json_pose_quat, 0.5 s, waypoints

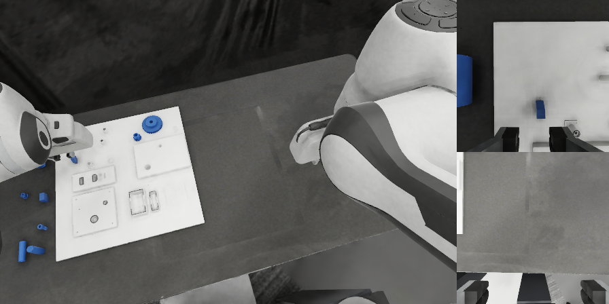R 325 -249 316, -4 -1 -100, -1 -100 1, 77. L 623 344 66, 1 -1 -100, -5 -100 1, 24. Camera 167 8 790, 41 -12 -90, -30 -95 -1
{"right": {"position": [0.325, -0.249, 0.316], "rotation": [0.005, 1.000, -0.003, -0.019], "gripper": 0.077}, "left": {"position": [0.623, 0.344, 0.066], "rotation": [0.006, 1.000, -0.026, 0.004], "gripper": 0.024}}

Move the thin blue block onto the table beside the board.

{"right": {"gripper": 0.078}, "left": {"position": [0.631, 0.335, 0.054], "rotation": [0.002, 1.000, -0.015, 0.000]}}
